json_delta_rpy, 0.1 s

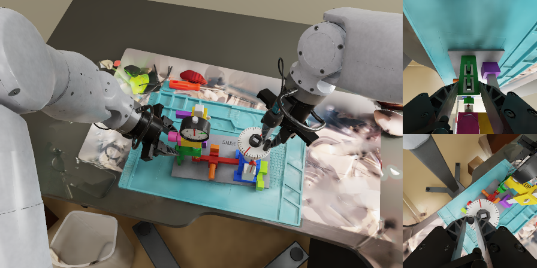R 404 -52 191, -24 25 -94, 69 72 1, 12. L 416 145 90, 2 -64 -77, 100 3 0, 36. Camera 83 40 790, 47 7 -88, 16 -99 0

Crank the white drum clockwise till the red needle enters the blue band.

{"right": {"grip": 0.00}, "left": {"grip": 0.00}}
